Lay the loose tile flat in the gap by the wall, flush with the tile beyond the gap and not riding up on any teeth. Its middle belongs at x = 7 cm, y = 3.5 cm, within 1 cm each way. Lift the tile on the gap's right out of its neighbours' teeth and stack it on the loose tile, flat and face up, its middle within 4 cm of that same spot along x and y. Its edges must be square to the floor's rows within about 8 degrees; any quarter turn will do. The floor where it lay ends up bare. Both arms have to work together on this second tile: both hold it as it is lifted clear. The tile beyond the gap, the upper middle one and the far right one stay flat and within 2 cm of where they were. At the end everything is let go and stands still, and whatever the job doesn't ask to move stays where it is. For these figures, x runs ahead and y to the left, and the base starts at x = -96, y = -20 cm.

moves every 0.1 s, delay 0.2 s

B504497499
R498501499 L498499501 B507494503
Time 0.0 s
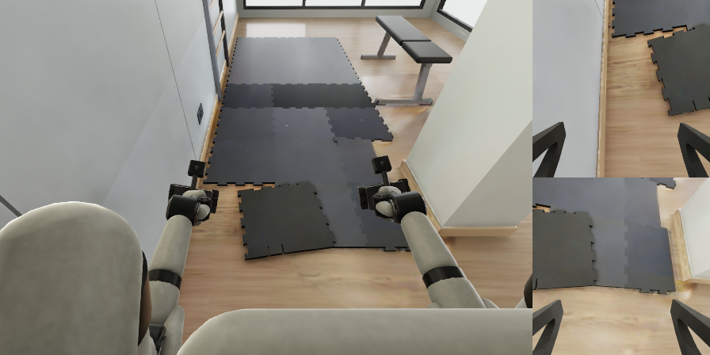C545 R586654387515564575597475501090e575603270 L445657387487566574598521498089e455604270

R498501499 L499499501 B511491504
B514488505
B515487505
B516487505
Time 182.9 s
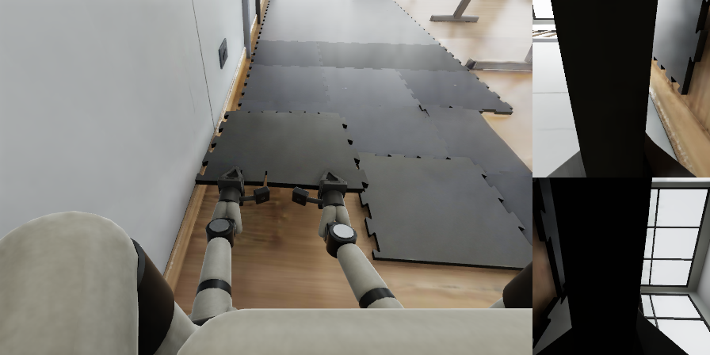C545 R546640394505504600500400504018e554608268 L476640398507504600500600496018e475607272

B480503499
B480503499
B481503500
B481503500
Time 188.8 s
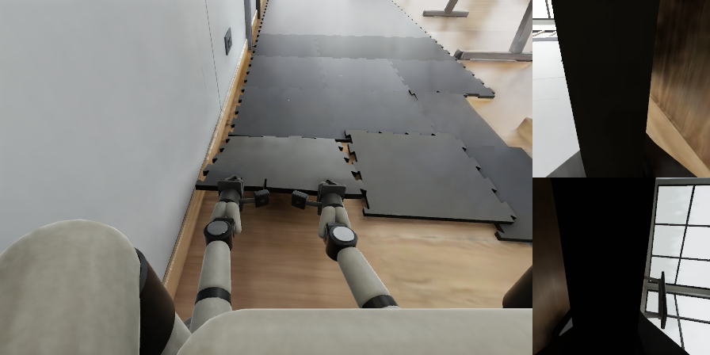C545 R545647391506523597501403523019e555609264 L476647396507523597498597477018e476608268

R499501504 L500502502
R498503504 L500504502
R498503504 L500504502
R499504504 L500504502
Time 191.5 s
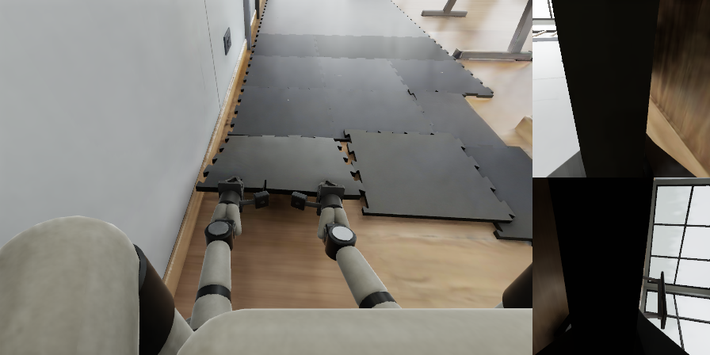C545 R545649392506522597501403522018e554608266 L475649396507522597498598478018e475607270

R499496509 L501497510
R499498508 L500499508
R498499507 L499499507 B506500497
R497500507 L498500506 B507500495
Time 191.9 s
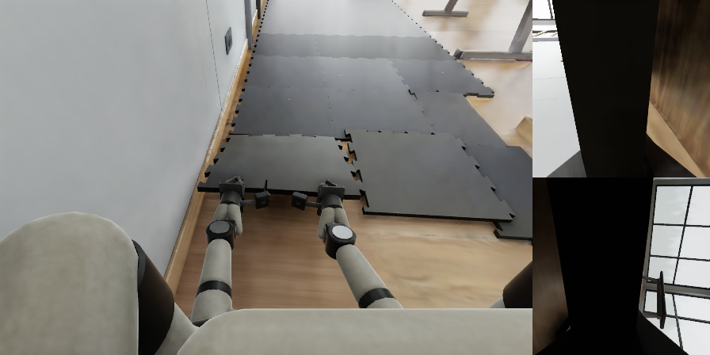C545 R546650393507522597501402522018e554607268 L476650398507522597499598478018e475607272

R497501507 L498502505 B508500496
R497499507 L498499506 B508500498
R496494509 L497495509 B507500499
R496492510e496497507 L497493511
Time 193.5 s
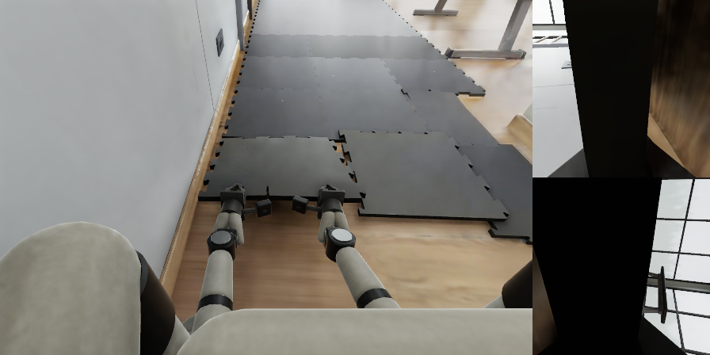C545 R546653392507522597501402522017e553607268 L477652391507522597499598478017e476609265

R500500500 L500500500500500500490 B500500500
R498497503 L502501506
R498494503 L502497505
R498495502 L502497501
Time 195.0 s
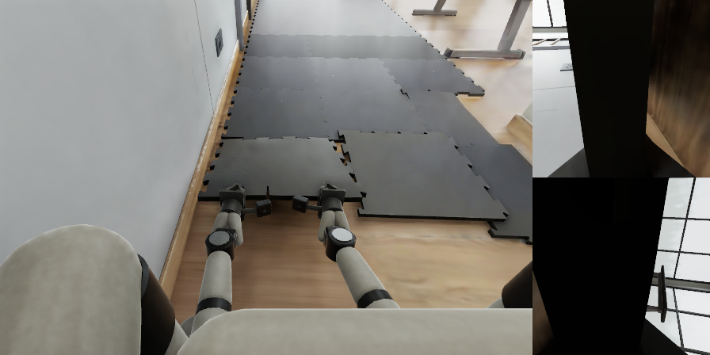C545 R546652392507523597500403523017e553608268 L477652391508522597499598478017e476609265

R483493504501496501490 L487498511
R481492504502496501490 L485498512500497501490
R479492504502495501490 L483499513500497501490
R478492504502495501490 L481499514499497501490
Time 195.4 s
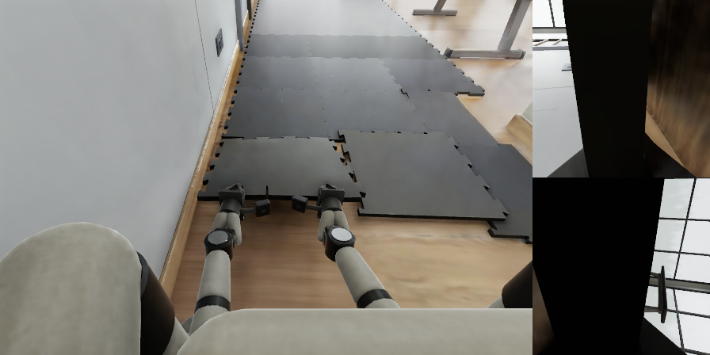C545 R546652393507522597500403523017e553608268 L476651392508521597499598479017e475609265

R500500500500500500490 L500500500500500500490 B500500500
R500500500 L500500500500500500490
L503505500
R504500500 L503504499
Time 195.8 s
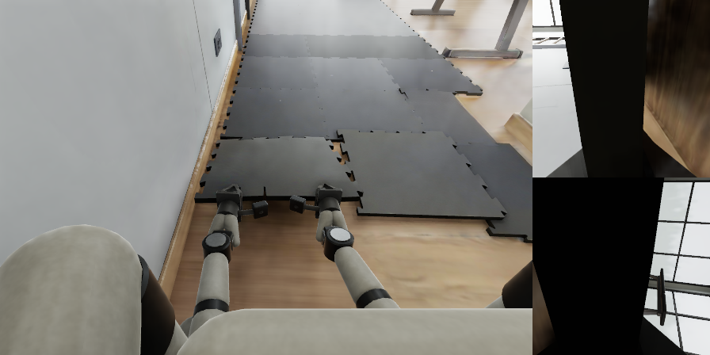C545 R545652393506522597500403522017e553607268 L475652391508521597499598479018e475609265

R508501499 L502503498
R512502498 L502503498
R516503498 L502503498
R520504497 L502503498
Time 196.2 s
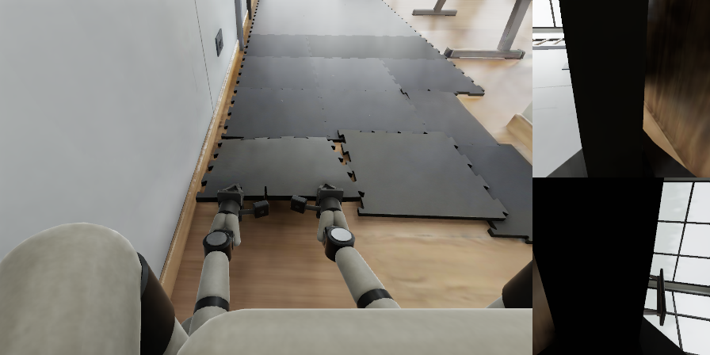C545 R545652392505522597499403522017e554608268 L476652391508521597499598479018e475609265

R524505496 L501502498
R527506496
R530506495500503499490
R534507495499504499490 L498500499
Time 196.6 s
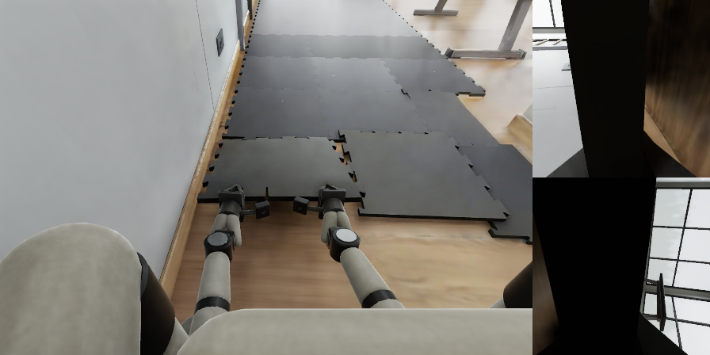C545 R547652392502521598500402521017e555608268 L477652391510521597499598479018e476609265

R530507495499504499490e509501496 L498499499
R524506496499504500490 L495499500
R521506497499504499490 L491499500
R520505497499504500490 L491499500
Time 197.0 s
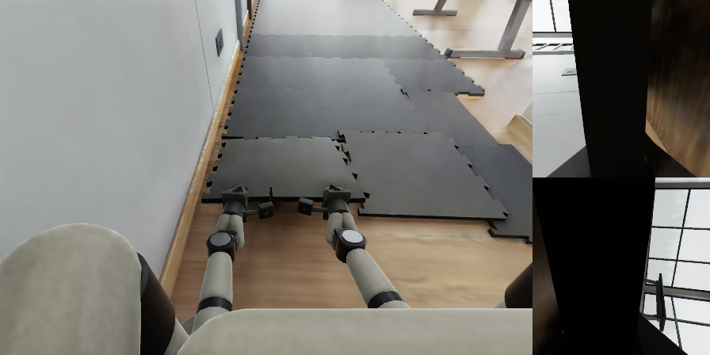C545 R549652392501521598500402521017e557608267 L480652391511521597500598479017e476609265

R520505497499504500490 L491499500
R520503497499505500490 L491497500
R520502497499505500490 L491495499
R520500496499505499490 L491494499
R520498497499504499490 L491494499
R520497498499504499490 L491493500
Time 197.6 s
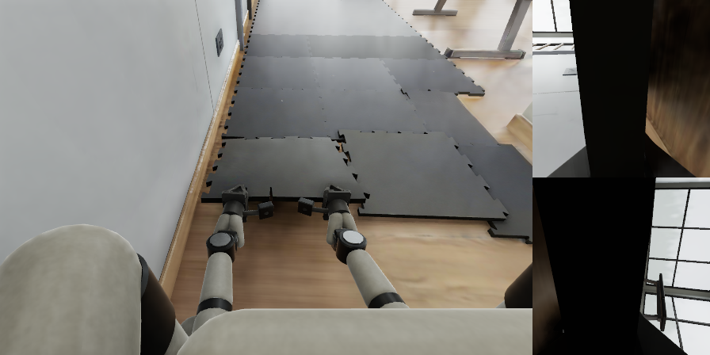C545 R549652391501521598501402521017e557608266 L480651390511521597500598479017e476609264

R520497498500504499490 L491493500
R520497498500505499490 L490492500
R519496498500505499490 L490492500
R519496498500504498490 L489492500
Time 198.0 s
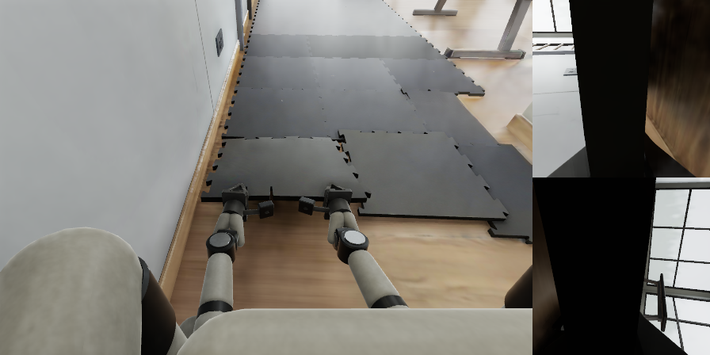C545 R550650390501522598501402522018e558609264 L480650390512521597499598479017e477610262

R519496498499504498490 L488491500
R518495499499504498490 L488489501
R518494499500504498490 L488489501
R519494499500504498490 L487488501
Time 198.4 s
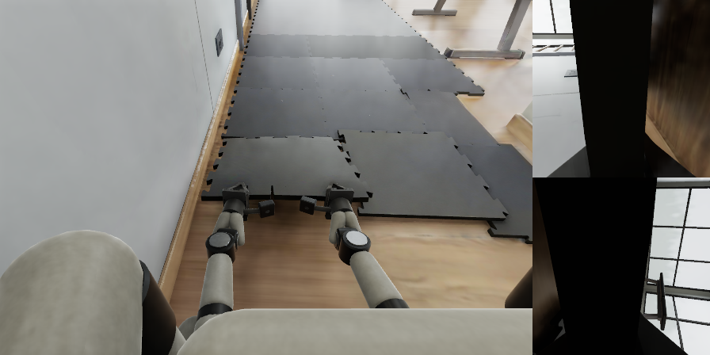C545 R550649390501522598500402522018e558609263 L481648389512522597500598478017e477610261

R519493499500504498490e498501495 L488487501
R519493499500504498490e498501495 L488488501
R519494499500504498490 L488488501
R519494500499504498490 L488488502
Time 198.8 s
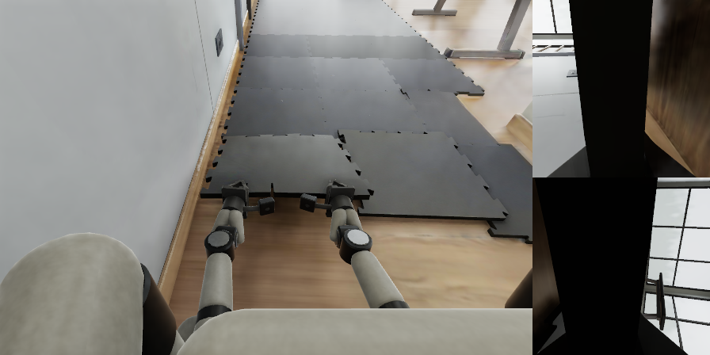C545 R550645390501522598501402522018e558610261 L480645389512521597499598479017e477611260

R519493500499504498490 L488488501
R518496500500504498490 L487491501501497501490
R517498500500504498490 L487494501501497501490
R518500500500504498490 L487496501501497501490
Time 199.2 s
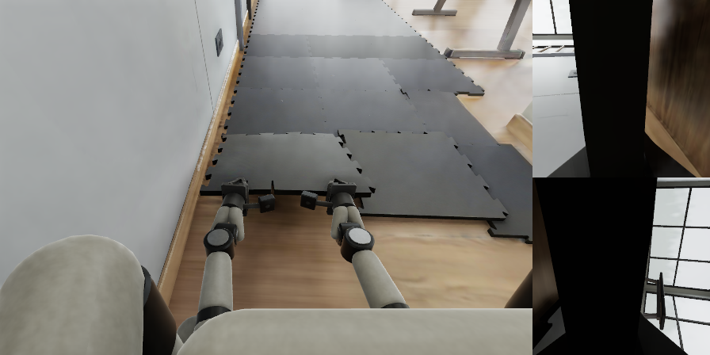C545 R550643390501522598501402522018e558610260 L481642389512522597499598478017e477611259

R518501500500504498490 L487495501501497501490
R518500500500504498490 L487495501501497500490
R518500500500504498490 L487495501501497500490
R518500500500504498490 L487496501501497501490
R518500500500504498490 L487495501501497501490
R518500500500504498490 L487495501501497501490
R518500500500504498490 L487495501501497500490
R518500500500504498490 L487495501501497500490
R518500500500504498490 L487495501501497501490
R518500500500504498490 L487495501501497501490
R513501502500504498490 L483496504
R509501503500505498490 L478496507501498500490
R505500505500505498490 L474496509
R504498507501505498490 L473494510502498501490
R509496507501505498490 L478491509502498501490
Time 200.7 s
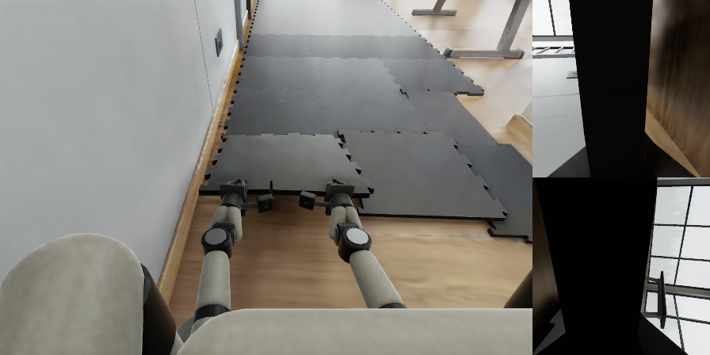C545 R547645390503524597501403524018e556610261 L478644390514523596499597477017e475610261

R509494506502505498490 L478489508503498501490
R509494506502505498490 L478491508502498501490
R509496506501504498490 L477493508502498501490
R512497505501504497490 L481494505502497501490
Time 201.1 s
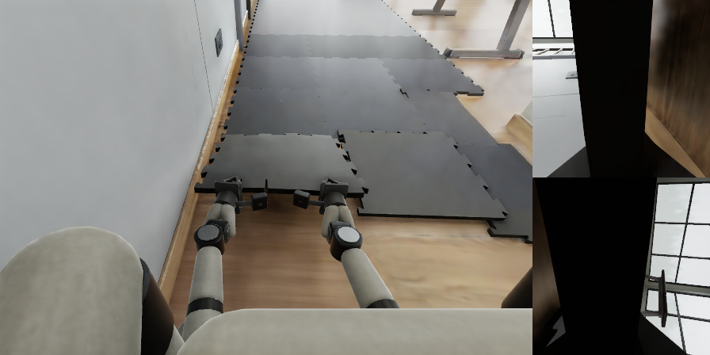C545 R545645391504523597502403523018e554610262 L476644392515523596498597477017e474610263

R512496505501504497490 L480493504502497500490
R510496505501504497490 L479493505502497501490
R510496506501505498490 L478493507502498501490
R511495506501505498490 L479492507502498501490
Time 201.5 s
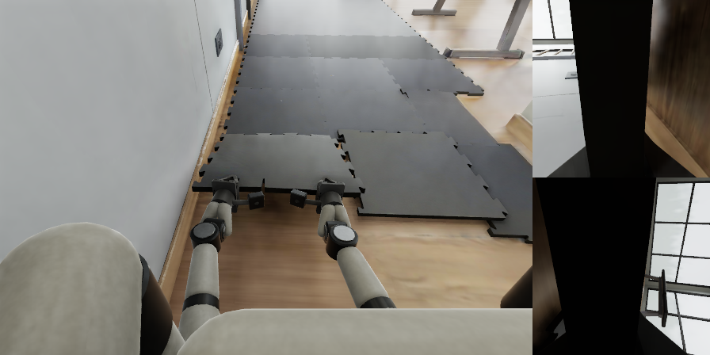C545 R543645392504524597502403523018e553609263 L474644393516523596498597477017e472609265

R512495505502504498490 L481491505502497501490
R514494504502504497490 L482492503503496501490
R516495504502504497490 L484492502502497500490
R516495503501504497490 L484493502502497500490
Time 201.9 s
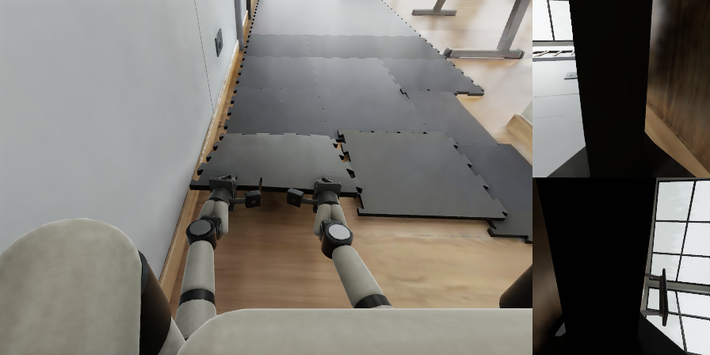C545 R542645392505523597502403523018e552609264 L472644395516523596498597477017e471609266

R516496503501504498490 L484493502502497501490
R516496503501504498490 L485493502502497501490
R516496503501504498490 L485493502502497501490
R516496503501504498490 L484493502502497501490
R516496503501504498490 L485493502502497501490
R516496503501504498490 L485493502502497501490
R516496503501504498490 L484493502502497501490
R516496503501504498490 L485493502502497501490
R516496503501504498490 L485493502502497501490
R516496505501504498490 L484494503502497501490
R515497506501504498490 L483495504502497501490
R514497507501504498490 L482495505502496501490
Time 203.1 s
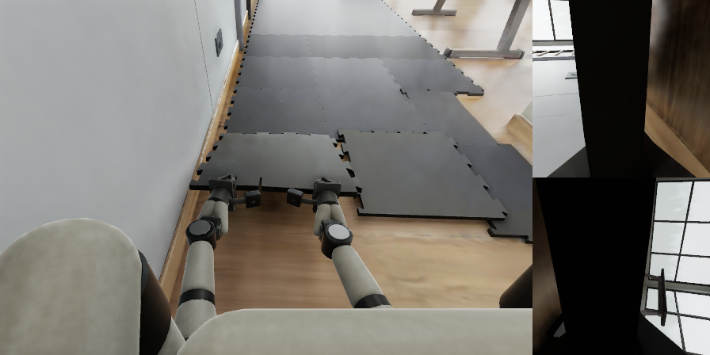C545 R541645392505523597502403523018e552609264 L472645395516523596498597477017e471608267

R514496507501504498490 L482495506502496501490
R515495508501504498490 L483495506502497501490
R515495508501504498490 L483494506502496501490
R514494507502504498490 L482493504502496501490
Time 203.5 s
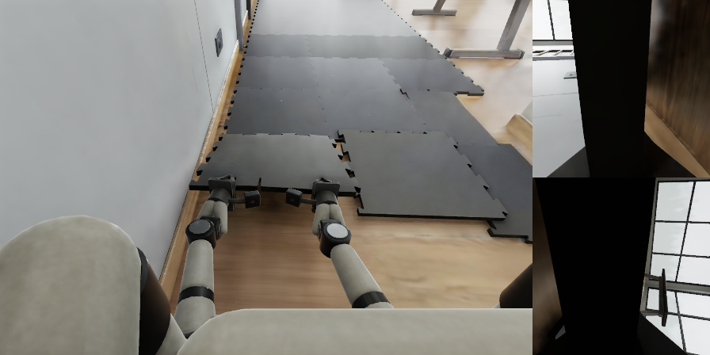C545 R541646393505524597502403524018e551608266 L472646396517523596498597477017e470608268

R515494505502504498490 L483493503502496501490
R516494504502504498490 L484493503502496501490
R517494504501504498490 L484494502502497501490
R517494504501504498490 L484494502502497501490
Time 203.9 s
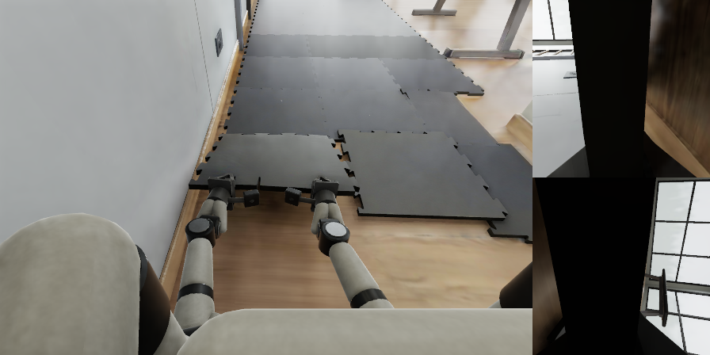C545 R541646394505524597502403523018e551608266 L471645396516523596498597477017e470608269

R517494504501504498490 L484494502502496501490
R516494504501504498490 L484494502502496501490
R517494504501504498490 L484494502502496501490
R517494504501504498490 L484494502502496501490
R517494504501504498490 L484494502502496501490
R516494504501504498490 L484494502502496501490
R516494504501504498490 L484494502502496501490
R517494504501504498490 L484493502502496501490
R516496504501504498490 L484496502502497501490
R516499504501504498490 L484498502502497501490
R516501504501503498490 L484500502502496501490
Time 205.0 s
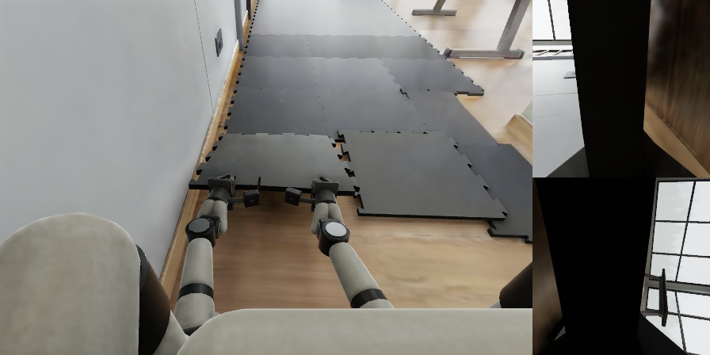C545 R541646394505523597502403523018e551608267 L471646396516522596498597477018e470607269

R516501504501503498490 L483499502502496501490
R516501504502504498490 L484499502502496501490
R516500505502504499490 L484498503502497501490
R516500505502504498490 L484498503502497501490
